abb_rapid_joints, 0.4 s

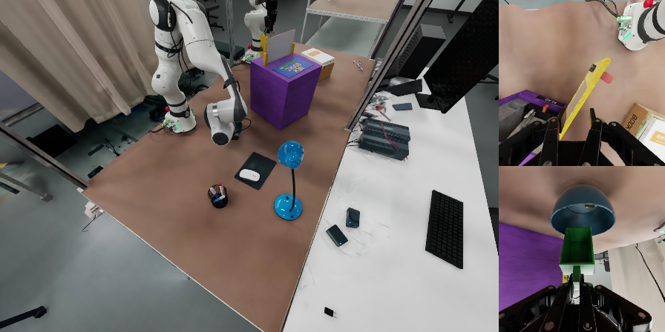R joints 28 21 -47 -134 51 78 14, 330 -435 184, -41 84 -34, -90 -44 1, 13. L joints -37 -33 -12 -135 -6 102 136, 237 232 398, 0 0 -100, 2 100 0, 45. Camera 856 -1144 861, -29 51 -81, 87 49 -1
T_ROB_R: MoveAbsJ [27.7,21.4,-47.0,-133.7,50.8,78.3,13.7], vmax, fine, tool0;
T_ROB_R: g_MoveTo 12.9;
T_ROB_L: MoveAbsJ [-37.3,-33.4,-12.0,-135.0,-6.3,101.8,135.7], vmax, fine, tool0;
T_ROB_L: g_MoveTo 44.7;

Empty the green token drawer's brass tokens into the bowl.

T_ROB_R: MoveAbsJ [35.1,-21.2,-38.5,-157.7,33.4,116.5,44.8], vmax, fine, tool0;
T_ROB_R: g_MoveTo 0.0;
T_ROB_L: g_MoveTo 43.9;
